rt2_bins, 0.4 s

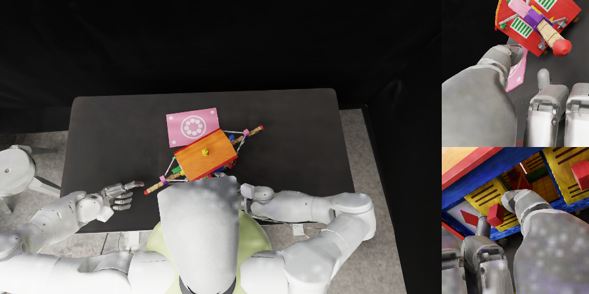R 332 -9 92, 78 60 17, 56 -79 26, 26, tips -41 -75 199, -37 -107 197, -20 -74 103, 1 -77 96, 20 -84 87. L 308 257 106, 19 -98 -1, 13 3 -99, 29, tips -46 74 199, -43 111 199, -20 74 102, 0 76 96, 18 82 86. Camera 58 -20 1217, 33 -2 -94, -3 -100 1

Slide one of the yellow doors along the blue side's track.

0 128 128 128 128 128 128 180 128 128 128 128 128 128 128 128 128 128 128 128 128 128 128 128 130 124 123 141 140 170 128 128 128 128 128 128 128 128 128 128 128 128 128 128 128
